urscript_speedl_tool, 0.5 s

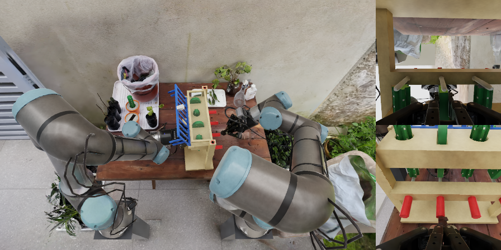R 174 882 495, -65 76 -5, -7 0 100, 0. L 43 867 484, 99 -11 10, -10 0 100, 15. Camera 1036, 0 85 52, 100 0 0

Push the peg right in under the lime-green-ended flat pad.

speedl(in_tool([0.008, 0.090, -0.013, -0.01, 0.49, 0.01]), a=5) # right
rq_move(168) # right
speedl(in_tool([0.000, -0.001, -0.004, 0.00, 0.00, 0.00]), a=5) # left
rq_move(144) # left
